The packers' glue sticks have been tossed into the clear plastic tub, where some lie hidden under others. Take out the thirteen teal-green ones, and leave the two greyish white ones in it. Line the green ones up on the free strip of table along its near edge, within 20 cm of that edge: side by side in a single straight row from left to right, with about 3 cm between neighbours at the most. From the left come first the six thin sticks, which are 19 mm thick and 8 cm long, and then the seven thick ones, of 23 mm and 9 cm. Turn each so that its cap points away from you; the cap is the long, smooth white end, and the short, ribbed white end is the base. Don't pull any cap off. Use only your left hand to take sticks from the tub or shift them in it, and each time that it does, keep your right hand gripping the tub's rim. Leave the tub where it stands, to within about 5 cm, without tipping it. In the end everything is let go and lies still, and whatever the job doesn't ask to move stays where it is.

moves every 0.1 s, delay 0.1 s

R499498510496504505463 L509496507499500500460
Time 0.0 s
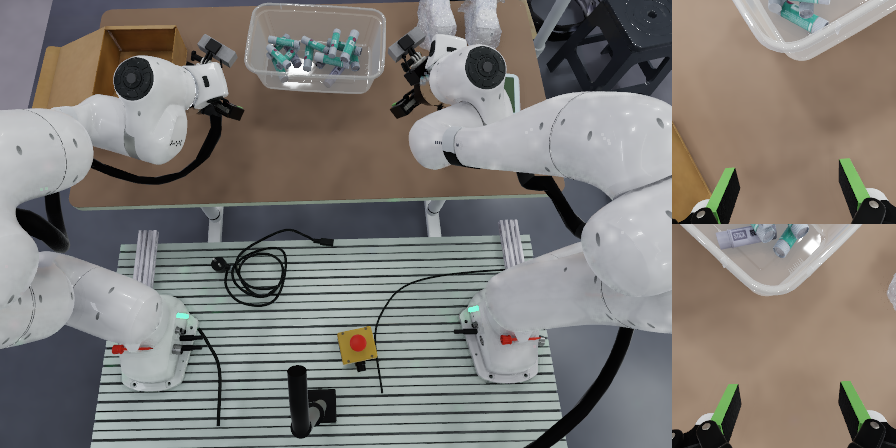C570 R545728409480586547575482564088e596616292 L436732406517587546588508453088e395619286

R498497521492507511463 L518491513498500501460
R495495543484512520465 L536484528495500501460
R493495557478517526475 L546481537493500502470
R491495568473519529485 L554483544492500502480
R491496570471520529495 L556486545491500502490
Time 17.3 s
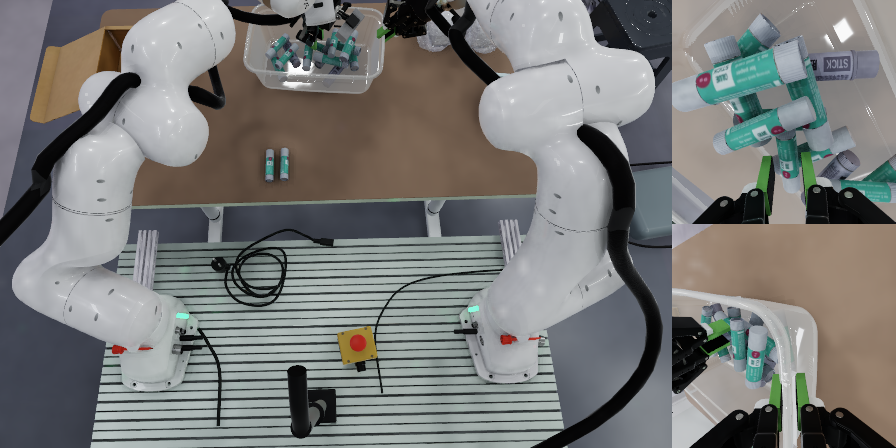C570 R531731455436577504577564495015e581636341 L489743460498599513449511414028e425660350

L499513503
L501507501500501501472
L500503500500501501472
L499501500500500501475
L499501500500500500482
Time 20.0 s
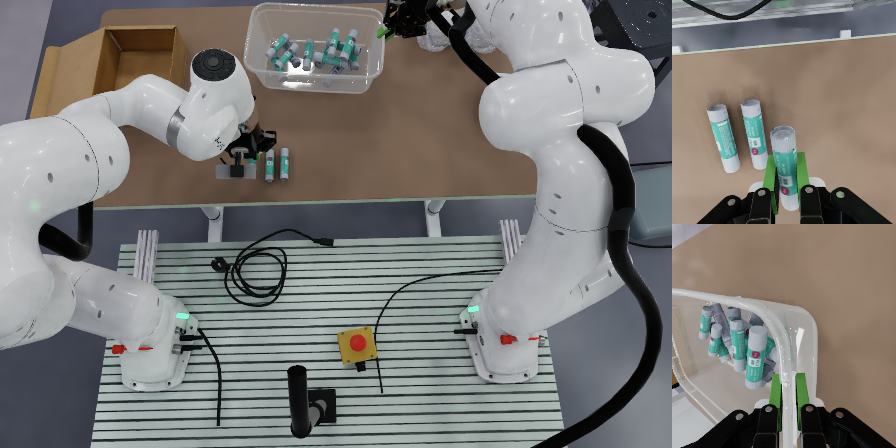C570 R531731455436577504577564495015e581636341 L452745375500600508400500496018e400619283

L503523501
L502517502
L501505502
hold
hold
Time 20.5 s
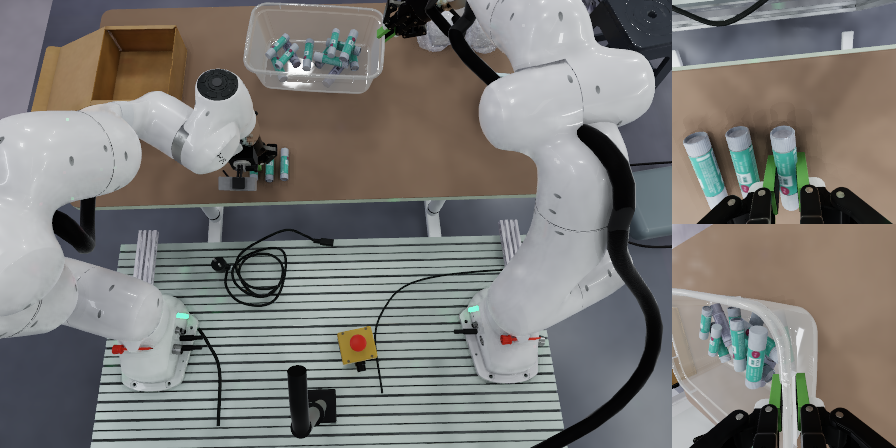C570 R531731455436577504577564495015e581636341 L453752375500600508400500496018e402619288

hold
L501499501500501500514
L500498500500501500509
L500488500500501500509
L500477500
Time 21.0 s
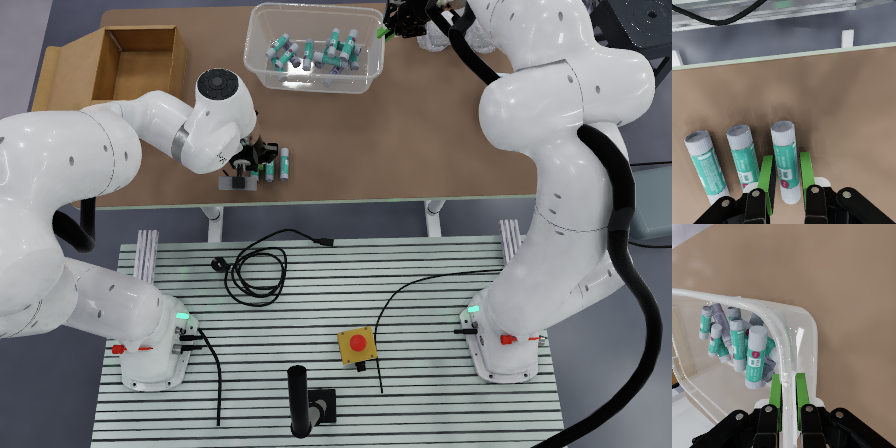C570 R531731455436577504577564495015e581636341 L453751376500600509400500497027e402619288

L512467515500483497500
L524465530499466494500
L534472543499457493517
L535477545498455493517
L535480544498455492514
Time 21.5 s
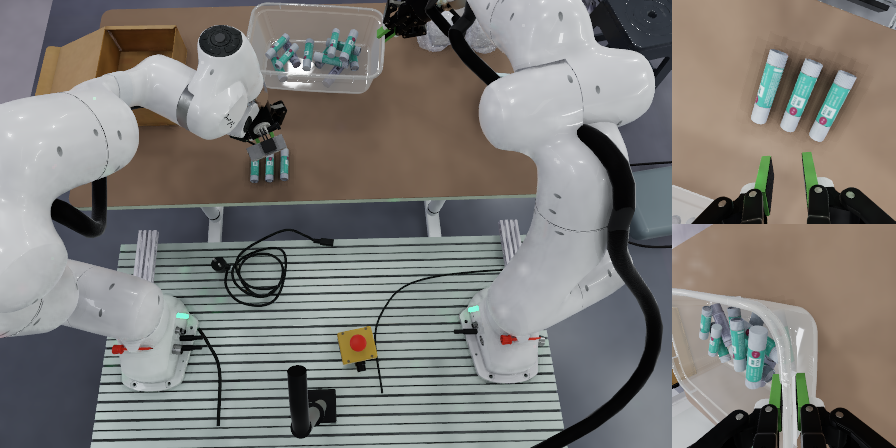C570 R531731455436577504577564495015e581636341 L464735391505599510420510441040e403620292

L534479544497454492500
L534480545496454492500
L535482545496455493500
L535482545495455492500
L534482544495454492500
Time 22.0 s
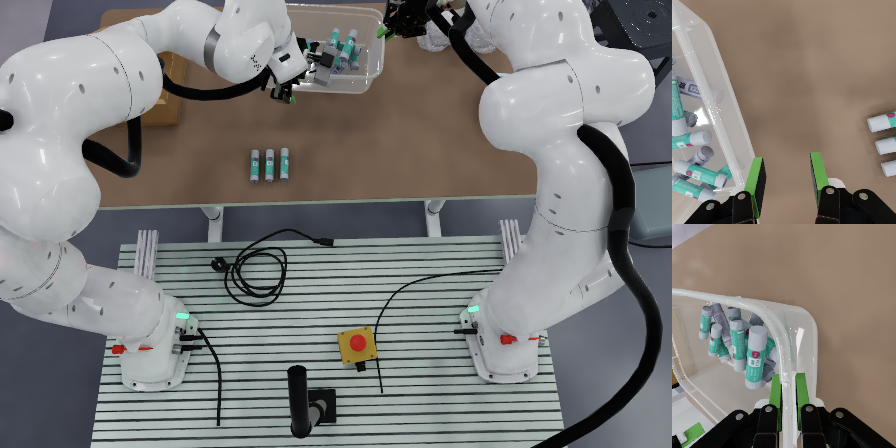C570 R531731455436577504577564495015e581636341 L481725415512599512495512401044e408625312

L534483545494454492500
L534485545493455492500
L535488545492455492500
L534489546492455492500
L533495544492457493500
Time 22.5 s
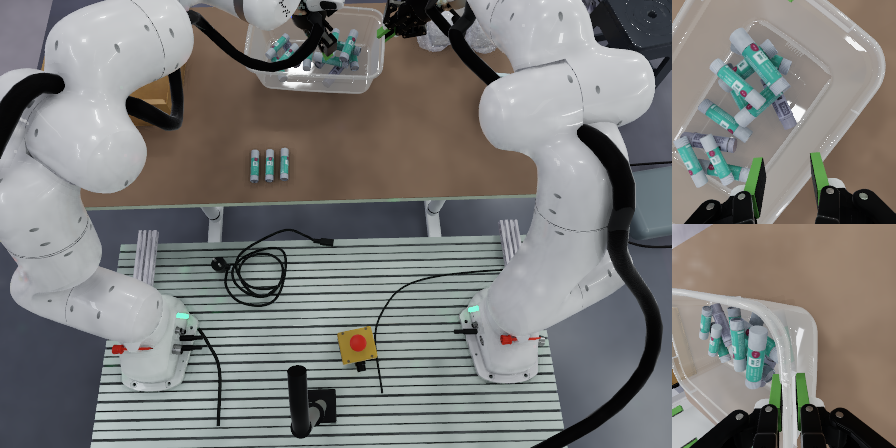C570 R531731455436577504577564495015e581636341 L497717438518598512573495432044e416637331

L532502542491459493500
L520513527493474496500
L511519514496489499500
L503512502498497500500
L502502501
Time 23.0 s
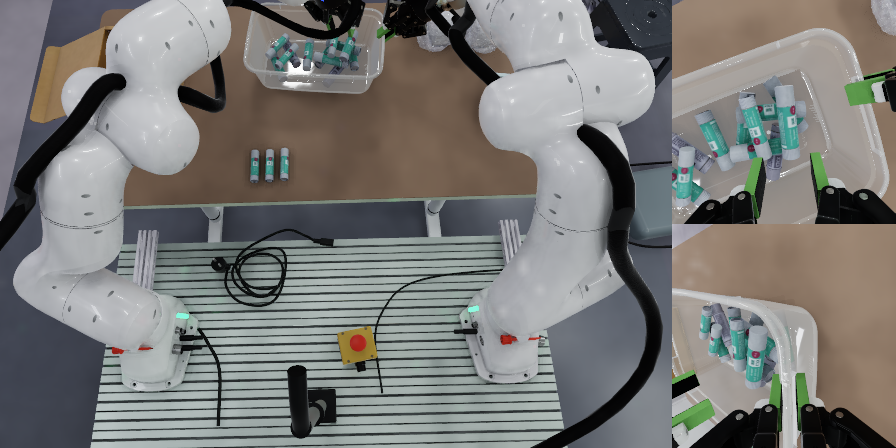C570 R531731455436577504577564495015e581636341 L506722450520597511594485468044e425650343

L501498500
hold
hold
hold
hold
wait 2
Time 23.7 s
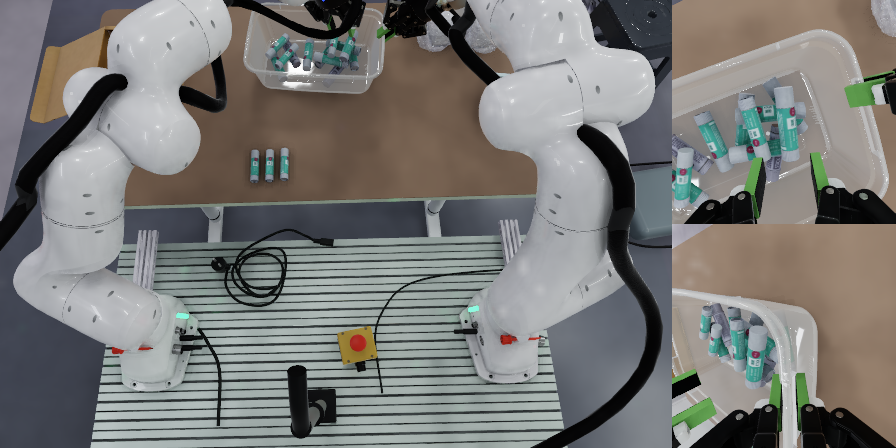C570 R531731455436577504577564495015e581636341 L506722450520597511593484468044e426651343

hold
L503509503500500500489
L505517506500499500489
L509528509501499500492
L510531510
L508527506
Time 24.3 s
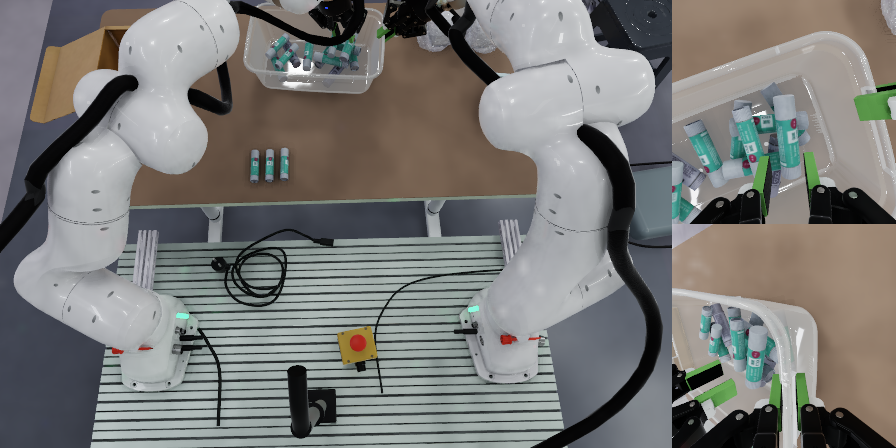C570 R531731455436577504577564495015e581636341 L509732452520597511594485468033e428655345

L506521504
L503514503
L502511502
L501506502500500500467
L500502501500500500467
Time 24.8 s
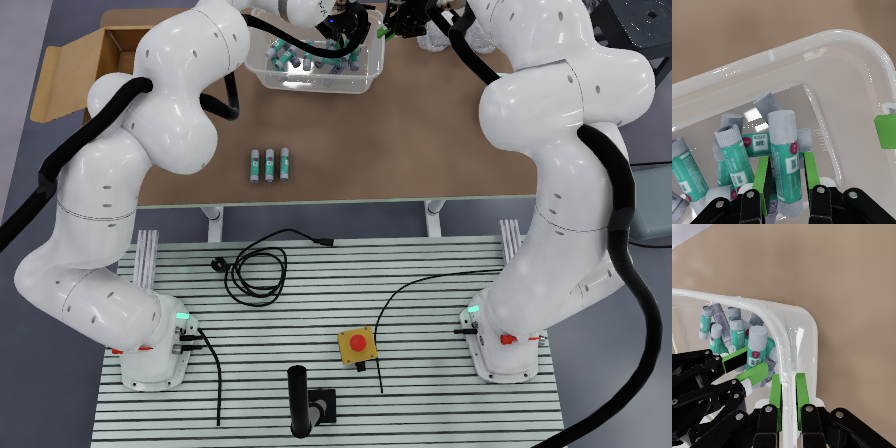C570 R531731455436577504577564495015e581636341 L510740453520597511594485468030e429659347

L500499501500500500470
L500500501500500500478
L500500501500500500478
L500500501500500500478
L498488501
L496477500501500499490
L488461485501498500490
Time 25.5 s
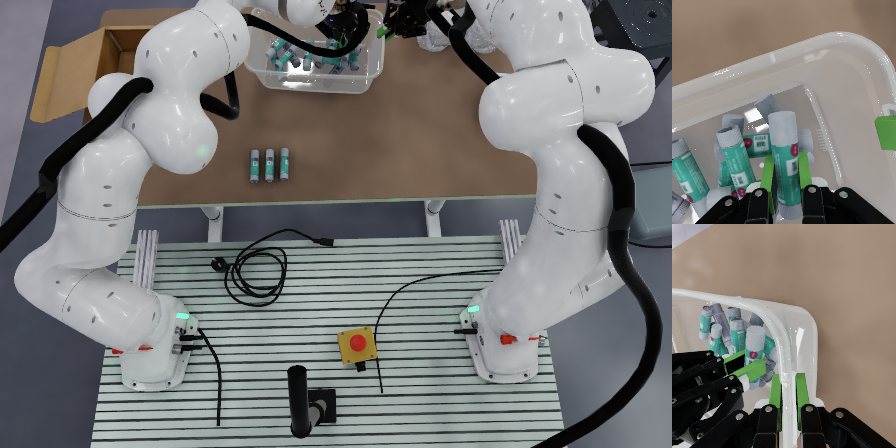C570 R531731455436577504577564495015e581636341 L510735454520597512594485468022e428655344

L481455470501496501490
L475466449501494503490
L473480440501492503490
L473498433501491504490
L474499434501491504490
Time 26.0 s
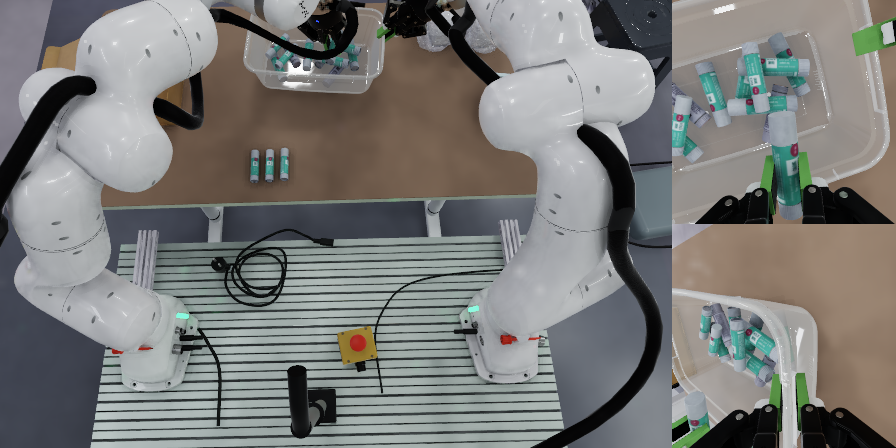C570 R531731455436577504577564495015e581636341 L499721429514598514597489479022e419634326

L474501434501491504490
L475504435501491504490
L475511435502491504490
L476515436502492504490
L478526440502492503490
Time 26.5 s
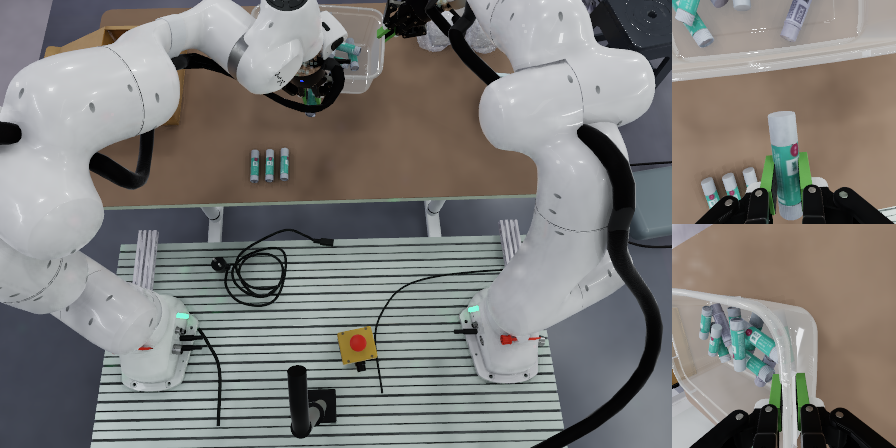C570 R531731455436577504577564495015e581636341 L487724395504599516600497495022e409622303

L479534445501493503490
L485543462501495502490
L491545475502496501490
L497541491
L500537497
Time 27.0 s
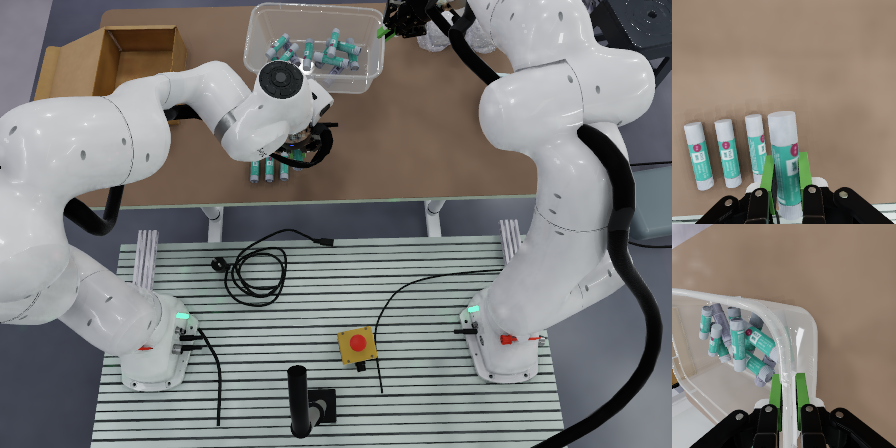C570 R531731455436577504577564495015e581636341 L480744376499599517600500503022e405620295

L501524502
L500516502
L501506500
hold
hold
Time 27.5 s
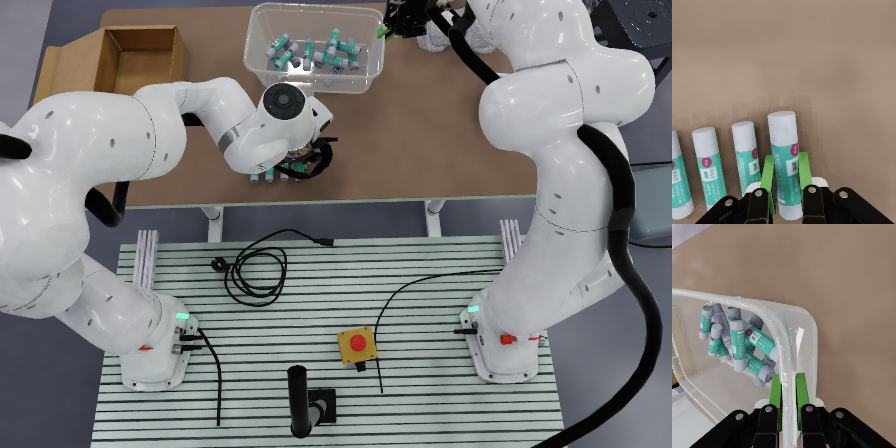C570 R531731455436577504577564495015e581636341 L480751376499598517600500503022e408621299

hold
L501500500500500500514
L500499500500500500509
L500489500500500500509
L500479500
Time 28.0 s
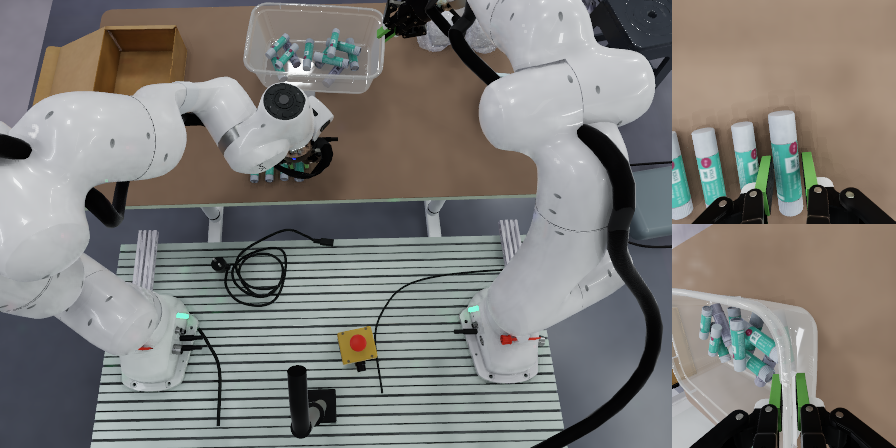C570 R531731455436577504577564495015e581636341 L480751377500598518600500504031e408621298

L498461510499503501500
L496452520498506502500
L494456540496510502513
L493467552495513502513
L493480562494515502510
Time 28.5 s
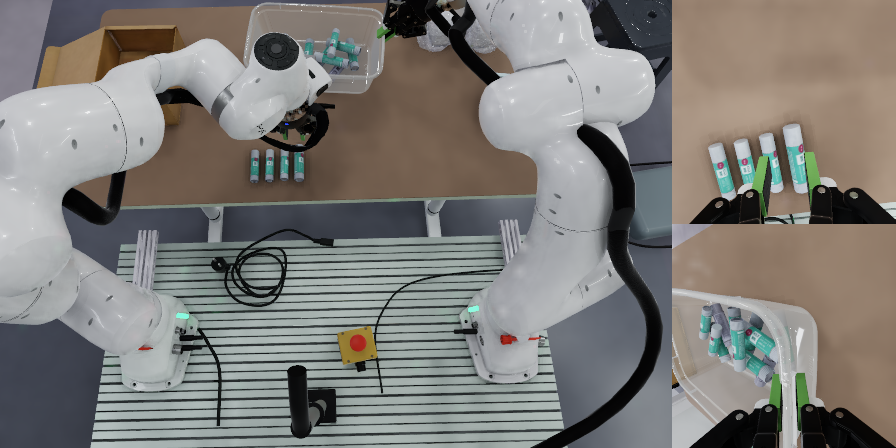C570 R531731455436577504577564495015e581636341 L477730391499599515599502490044e406621298

L493484563495515502500
L494485562495516502500
L493487563495516501500
L493490565494516501500
L494492565494516501500
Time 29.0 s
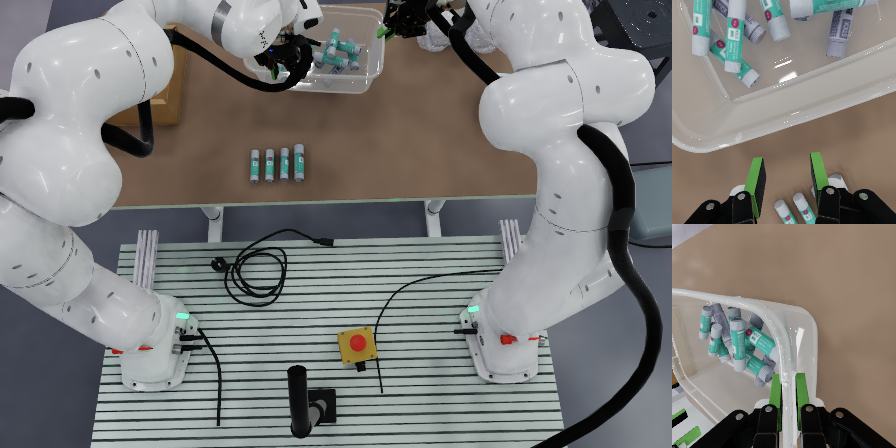C570 R531731455436577504577564495015e581636341 L472723425500600507592503462044e412629319

L495494561494515501500
L496495558495514500500
L497503540496510500500
L499508523498506500500
L502506505
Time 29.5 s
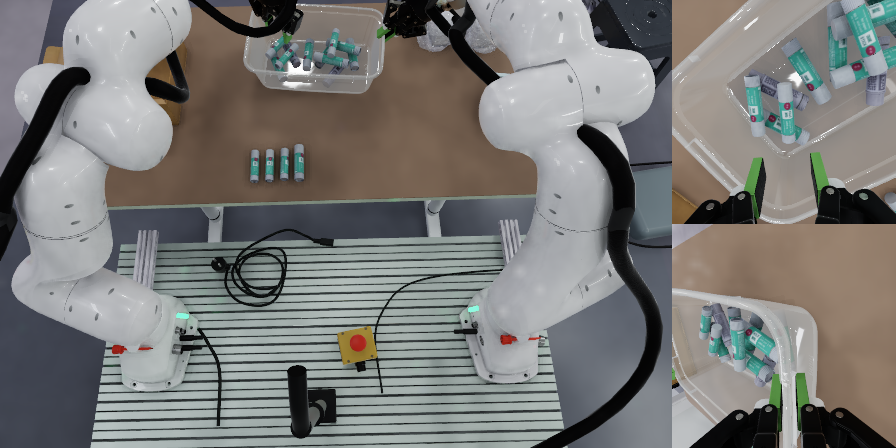C570 R531731455436577504577564495015e581636341 L468724449500600500583500444044e417643339

hold
hold
hold
hold
hold
L501511501500500500487
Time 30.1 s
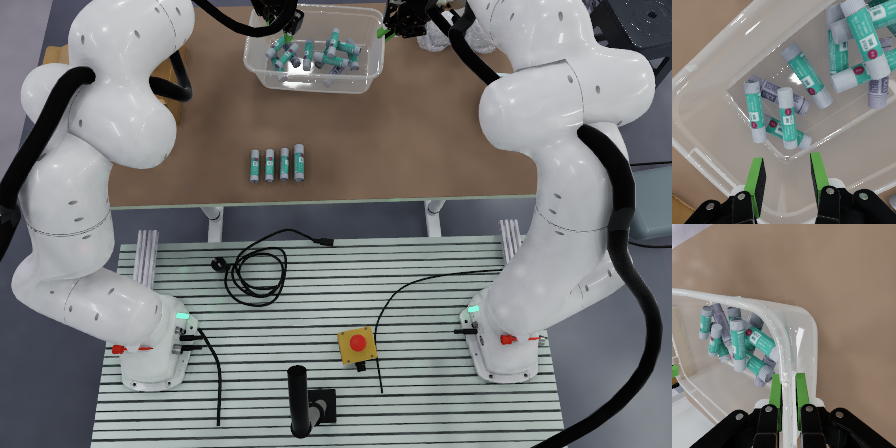C570 R531731455436577504577564495015e581636341 L468724449500600500582500443044e418645341

L502522502500500500487
L504535504500501500490
L504539504
L503533503
L501528502
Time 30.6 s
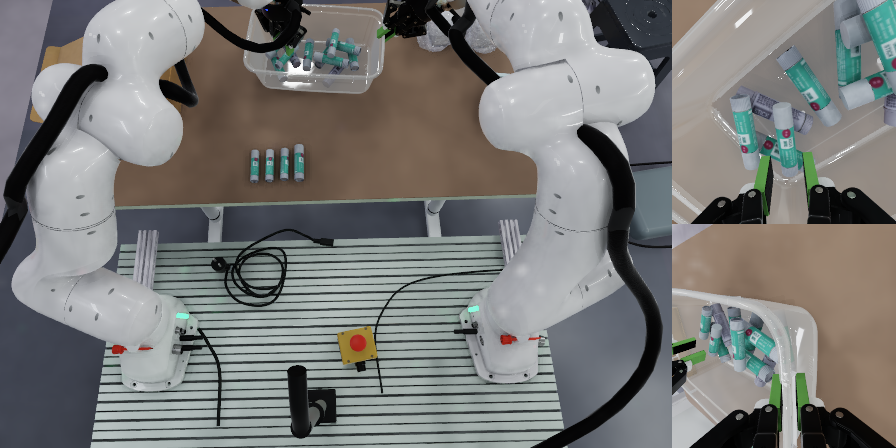C570 R531731455436577504577564495015e581636341 L470740450500600499582500442031e419648343

L500518502
L500514501
L500506501500500500469
L500502501500500500469
L500499501501500500472
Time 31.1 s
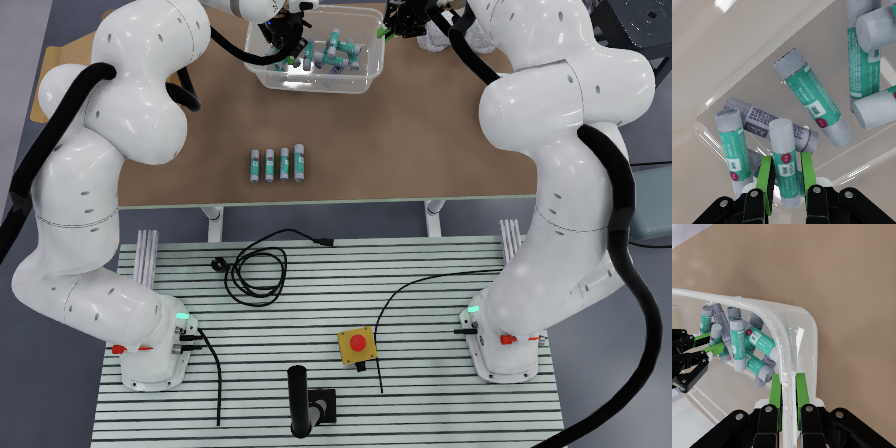C570 R531731455436577504577564495015e581636341 L470746450500600499582500442019e419649345

L500500501500500500482
L500500501500500500482
L500500501500499500482
L501488501
L501477500
L498456492500498500490
L495444485500496500490
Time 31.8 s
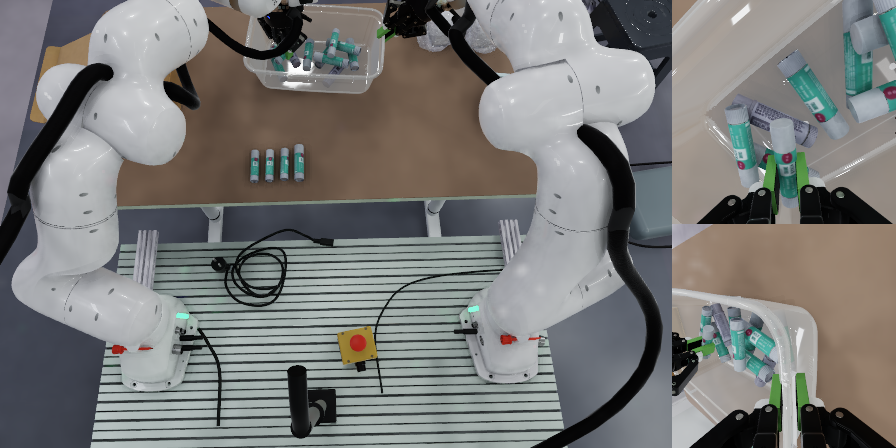C570 R531731455436577504577564495015e581636341 L469737450499600500582501443018e418645340

L487450464500492500490
L481464447499488500490
L477489434500485499490
L477499434501484499490
L476510434501484499490
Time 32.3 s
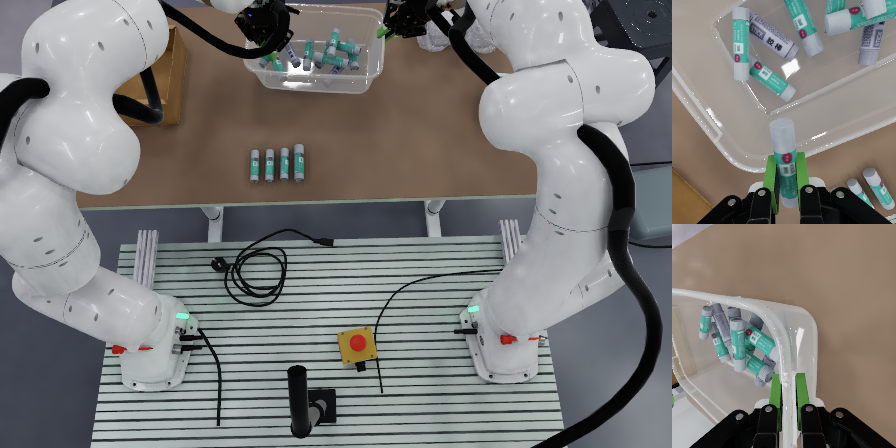C570 R531731455436577504577564495015e581636341 L461721424499600499593500463018e410628319

L477513434501484500490
L477516436501485499490
L478519436501485499490
L479525440501485499490
L480529442501486500490
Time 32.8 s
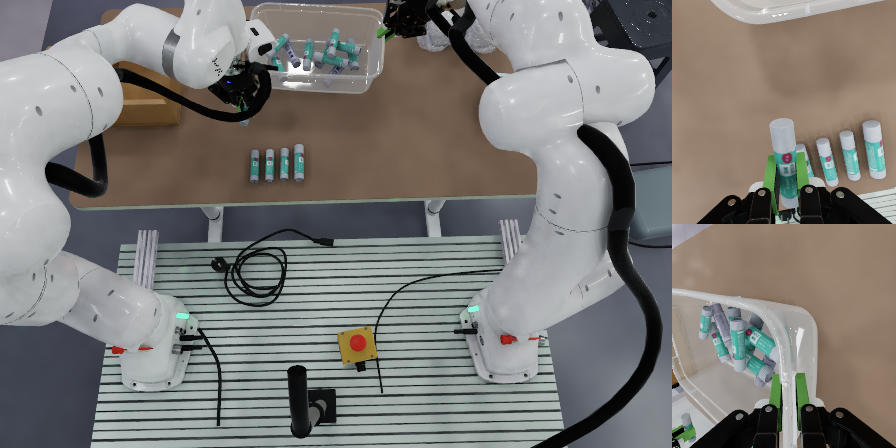C570 R531731455436577504577564495015e581636341 L449730391500600499600500490018e400619294

L485534454501489500490
L488537465501491499490
L495537483500495499490
L499535493
L502524501
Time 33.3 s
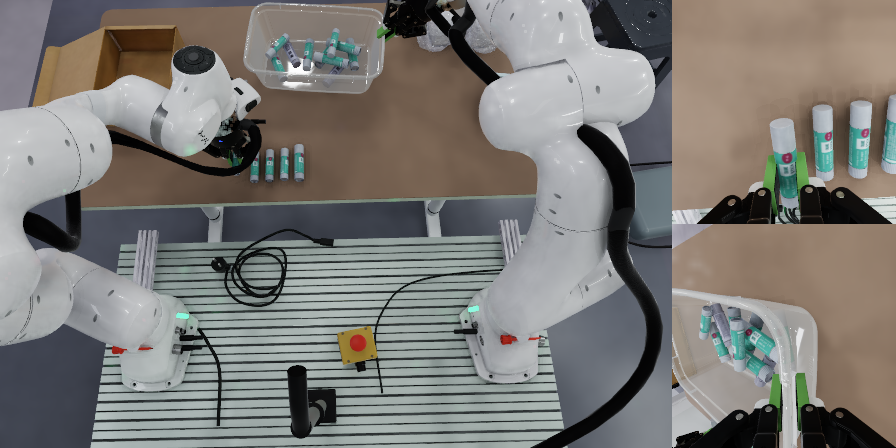C570 R531731455436577504577564495015e581636341 L444748374500600499600500502018e396619285

L502517502
L500506501
L500501501
hold
hold
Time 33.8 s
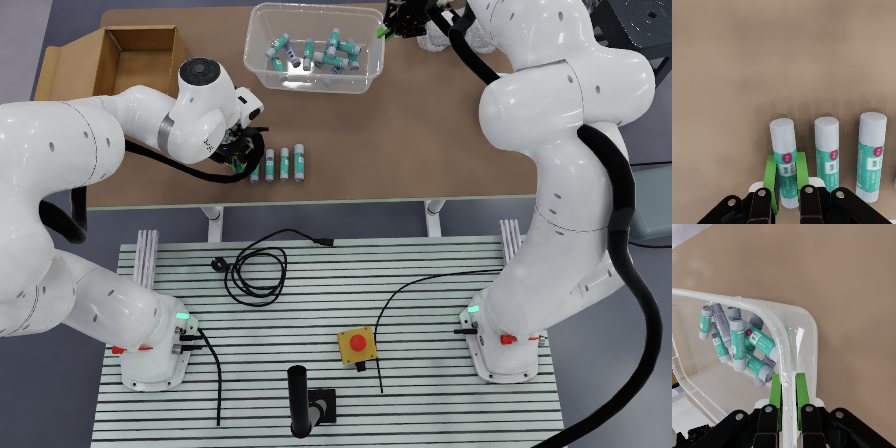C570 R531731455436577504577564495015e581636341 L444752375500600499600500502018e398619289

L500499501501499500514
L500499501501499500509
L500488501500500500509
L500477500
L509459511501501500517
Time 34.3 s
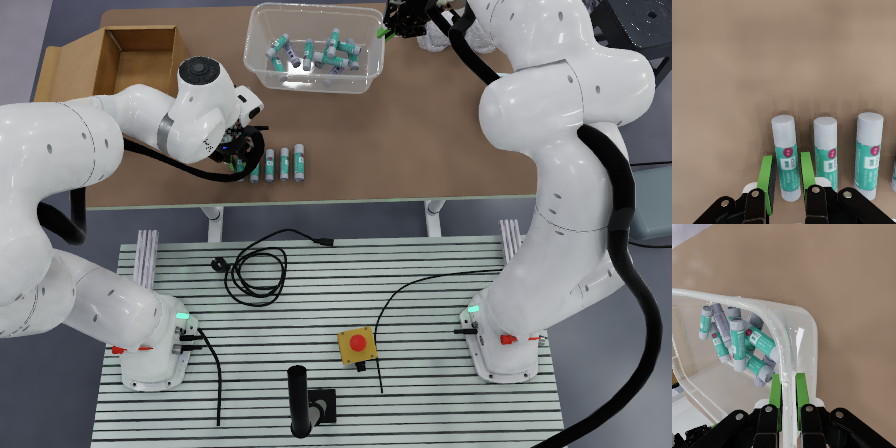C570 R531731455436577504577564495015e581636341 L444748375500600500600500503027e398619289

L517451522501501499517
L530459539501502499514
L536470548501503499500
L541483555502504499500
L541485555503504499500
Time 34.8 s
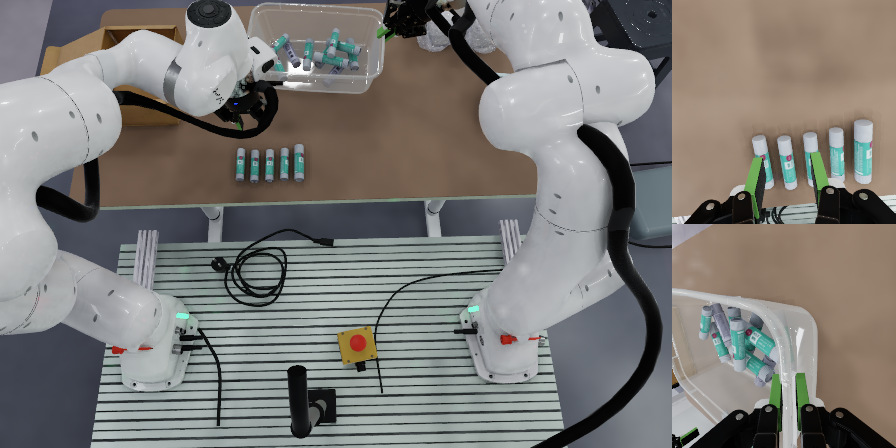C570 R531731455436577504577564495015e581636341 L459729395502600504600498498044e401620295

L540485556503504499500
L541488556503504499500
L542491557502504499500
L542492557503504499500
L542491557503504499500
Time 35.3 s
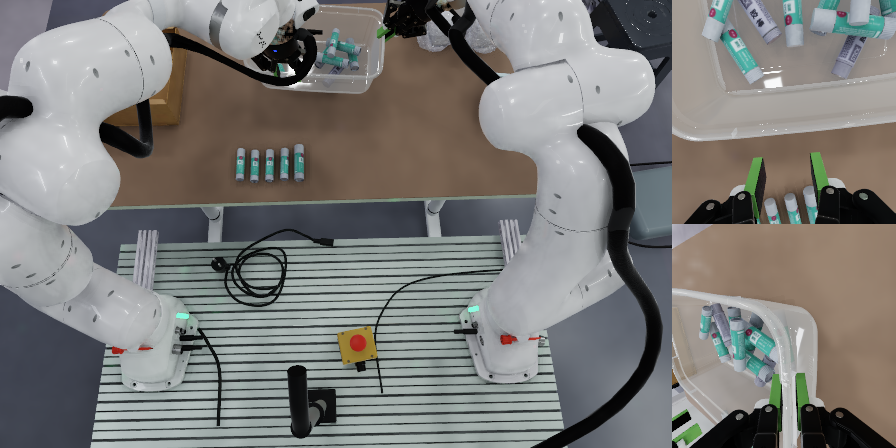C570 R531731455436577504577564495015e581636341 L479723424505599511599496491044e413629319

L542492557503503499500
L541495555502503499500
L539497553503504500500
L528502537502503500500
L518505524
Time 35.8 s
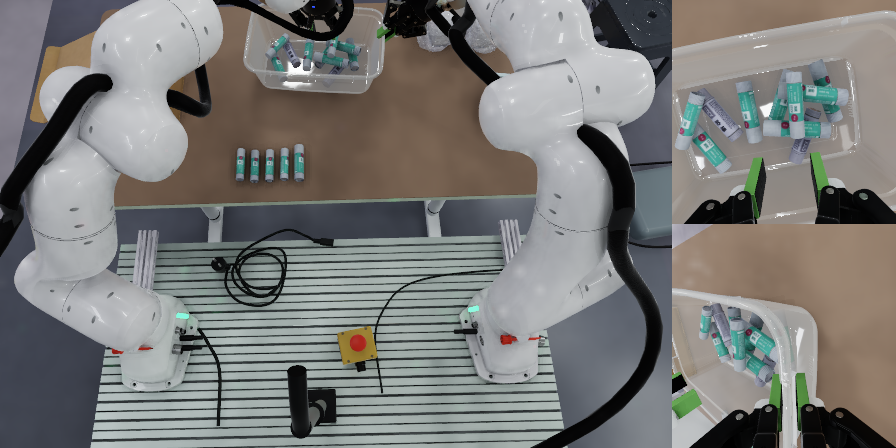C570 R531731455436577504577564495015e581636341 L498722451508598516599495485044e424645338

L506503509
L501500504
hold
hold
hold
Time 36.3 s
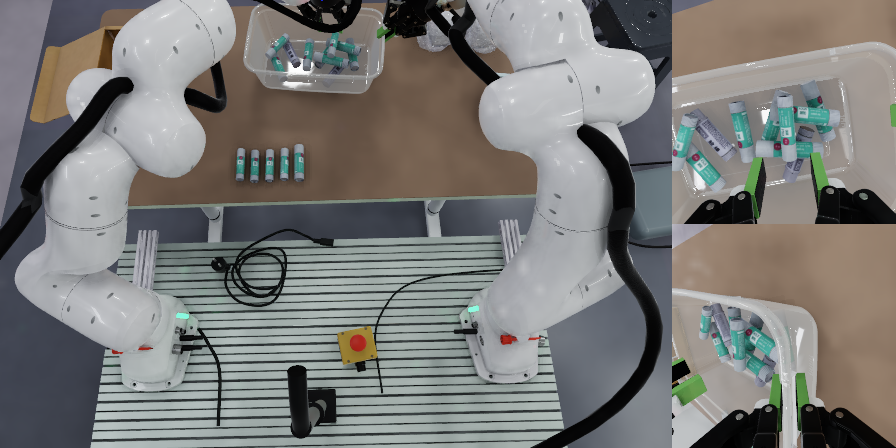C570 R531731455436577504577564495015e581636341 L499723453508598516599495485044e427651342

hold
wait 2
L502508503500501500486
L503517506500501500486
L504528510500501500489
L505532512501502499500
